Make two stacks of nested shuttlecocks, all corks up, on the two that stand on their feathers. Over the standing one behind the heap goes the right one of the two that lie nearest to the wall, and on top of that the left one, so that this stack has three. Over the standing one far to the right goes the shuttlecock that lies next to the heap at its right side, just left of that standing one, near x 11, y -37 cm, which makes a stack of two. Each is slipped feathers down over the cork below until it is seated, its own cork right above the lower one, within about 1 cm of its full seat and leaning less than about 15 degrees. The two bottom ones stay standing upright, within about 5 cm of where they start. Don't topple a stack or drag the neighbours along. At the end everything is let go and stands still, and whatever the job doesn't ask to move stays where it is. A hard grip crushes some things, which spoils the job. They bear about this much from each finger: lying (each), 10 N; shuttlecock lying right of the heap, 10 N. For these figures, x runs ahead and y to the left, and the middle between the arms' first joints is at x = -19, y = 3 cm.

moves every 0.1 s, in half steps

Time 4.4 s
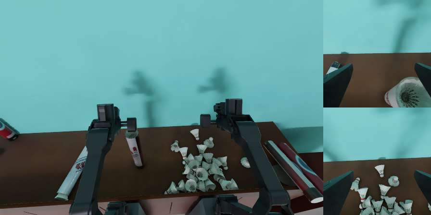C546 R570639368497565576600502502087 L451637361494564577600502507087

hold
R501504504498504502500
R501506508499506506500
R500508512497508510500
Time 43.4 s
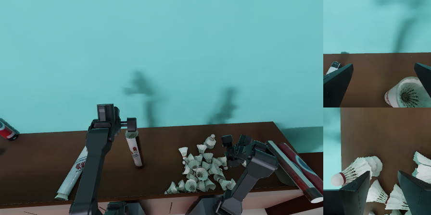C546 R608723367494582557514557419040 L451637360494564577600502507086

R515524467482556541500
R515520467481556539500
R513522466481554539500
R511520466483554537500
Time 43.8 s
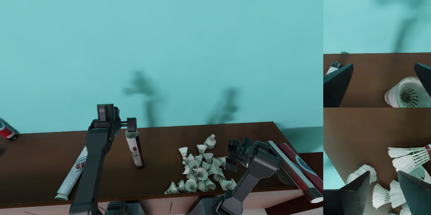C546 R611727360492587548468543416040 L451637360494564577600502507086

R511518466483554535500
R509516468483554533500
R508516469482554531500
R506514469482552529500
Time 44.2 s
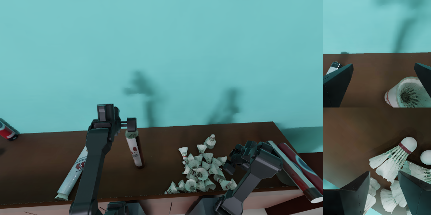C546 R612730353489591540431522431040 L451637360494564577600502507086

R506512471484548527500
R506510473483546525500
R504512473485544524500
R504510475487542520500
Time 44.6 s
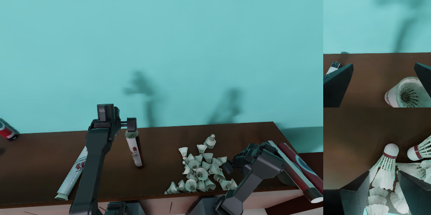C546 R612732348486593534410502456040 L451637360494564577600502507086

R503508477486536518500
R501506480488532516500
R501506482490528514500
R502504486492524511500
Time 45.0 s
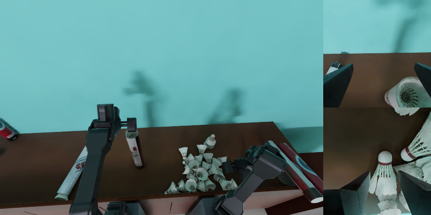C546 R612733344483594530403490476040 L451637360494564577600502507086

R501502490493520509500
R501502494495514507500
R502502498496508503500
R500502498
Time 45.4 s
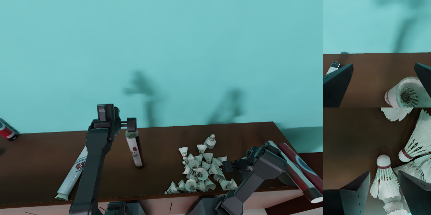C546 R612733343482594528402485485040 L451637360494564577600502507086

hold
hold
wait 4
R498510502501498496495
R497518505503496492495
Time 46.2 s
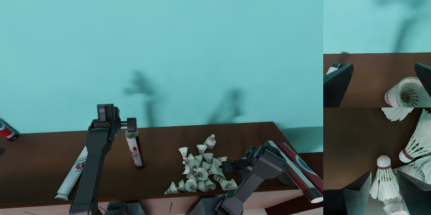C546 R612734343483595528402487484034 L451637360494564577600502507086

R493522505503496490500
R492520503501496492500
R497518505501496492500
R496518503501496494500
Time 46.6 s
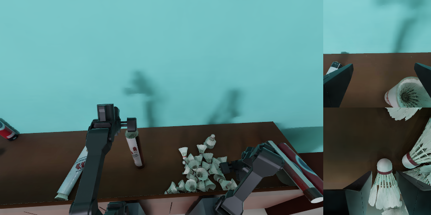C546 R611738344488595529402493482034 L451637360494564577600502507086

R496516503501498494500
R495514505501498494500
R496512503501498496500
R498506502
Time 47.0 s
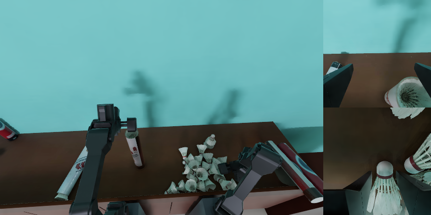C546 R610741344492595529402498480034 L451637360494564577600502507086

R498506500
R499508504
R499510504
R499510504500498498500
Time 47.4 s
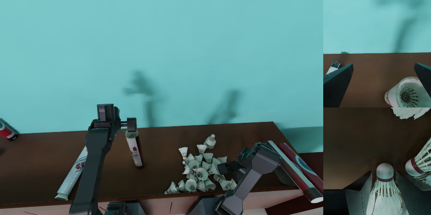C546 R610742344492595529402498480034 L451637360494564577600502507086

R499510504
R498508502
R498510502
R498510502
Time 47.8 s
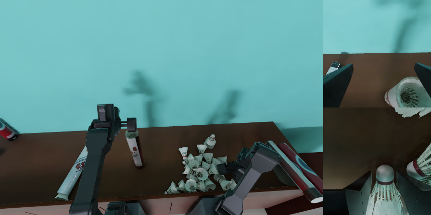C546 R610744345492595529402498479034 L451637360494564577600502507086

R499508504
R501508504
R501506504
R500504502502500498488
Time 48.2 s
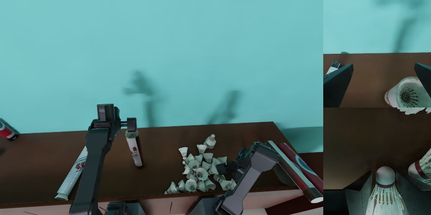C546 R610745345492595529402498479034 L451637360494564577600502507086

R500504502500500498488
hold
hold
hold
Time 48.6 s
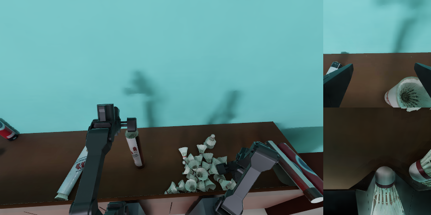C546 R610745346493595529402499479025 L451637360494564577600502507086

hold
R504492499500496498500
R512482502499494494500
R517474504499492490500
R519474505499492490500
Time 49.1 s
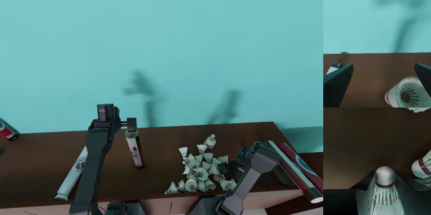C546 R612742346496596528403503475025 L451637360494564577600502507086

R519474505499490490500
R519474505499492490500
R511482504499494494500
R511484504500488486500
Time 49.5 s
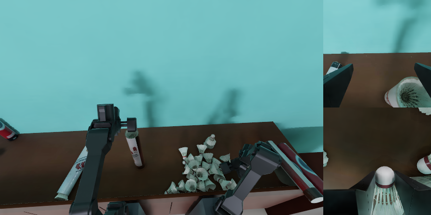C546 R615738347500596527405508470025 L451637360494564577600502507086

R517480506498480476500
R513484504497484482500
R513482504497484482500
R515480506497480478500
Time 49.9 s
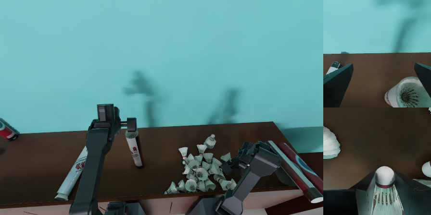C546 R618735347509596526412520458025 L451637360494564577600502507086

R511484504497484482500
R511484504497482480500
R515480506497480476500
R511484504497484482500
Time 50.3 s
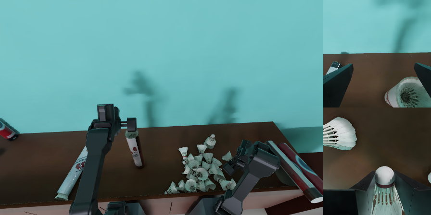C546 R621732348520594526422532446025 L451637360494564577600502507086

R513484504497484482500
R515480506497480476500
R513484506497484482500
R513486504497484482500
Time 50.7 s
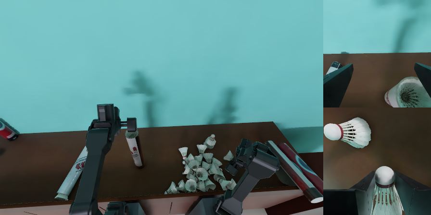C546 R624729349529592527433540437025 L451637360494564577600502507086

R515482506497480476500
R513484506497484482500
R513484504497484482500
R515480506497480476500
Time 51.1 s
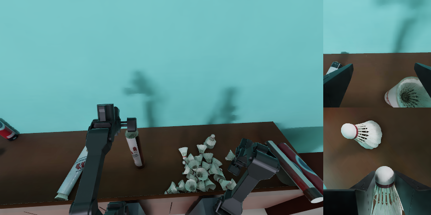C546 R627727350535589529444545430025 L451637360494564577600502507086

R513486504495484481500
R513484506497484482500
R517480506497480478500
R513486504497484482500
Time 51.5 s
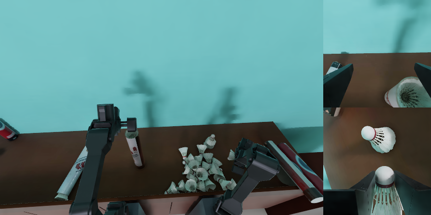C546 R631723351545583534465551421025 L451637360494564577600502507086

R515484506497484480500
R515482506497480476500
R513484506497484480500
R515484506497484480500
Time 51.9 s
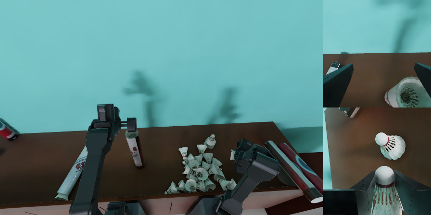C546 R633720352551577538482553417025 L451637360494564577600502507086

R517482506497480476500
R513484506497484482500
R508490503498490488500
R507492503499490490500
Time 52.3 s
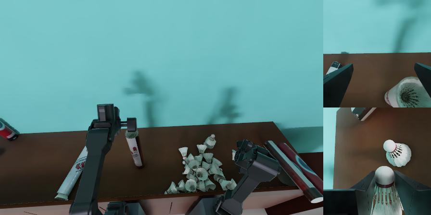C546 R636717353556571542496553415025 L451637360494564577600502507086

R505494503497492492500
R501496504
R498500502
hold
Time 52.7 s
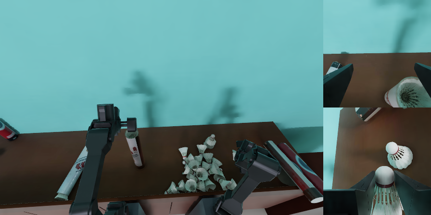C546 R636717354556571543500552415025 L451637360494564577600502507086

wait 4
R508490503497498492500
R518482501493496483500
R521478503491494479500
R512486502494494485500
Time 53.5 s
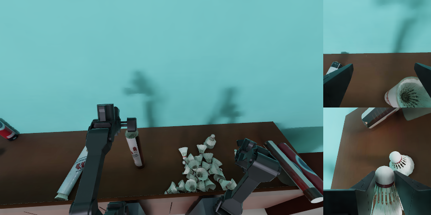C546 R640714354562566542508548413025 L451637360494564577600502507086

R515486504494494485500
R519482503491494483500
R523478503489494479500
R516486502494496485500
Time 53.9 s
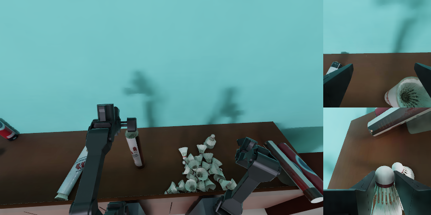C546 R643710355567561542517542411025 L451637360494564577600502507086

R516486502493496483500
R519484503491494481500
R523482503489494477500
R517486504492496485500
